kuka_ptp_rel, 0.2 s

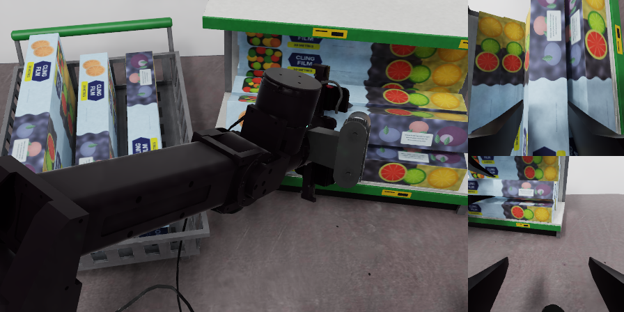R joints -3 5 0 -9 -2 0, 240 -314 111, 97 -4 -26, -4 -100 -1, 92. L joints -45 136 109 5 1 78, 486 -171 139, 64 -67 -37, -42 10 -90, 49. Camera -48 18 617, 71 -6 -70, -8 -100 0

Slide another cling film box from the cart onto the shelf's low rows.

L: PTP_REL {A1 -0.31, A2 -1.09, A3 -1.65, A4 0.53, A5 -0.29, A6 -0.12}
L: GRIP(49.8)
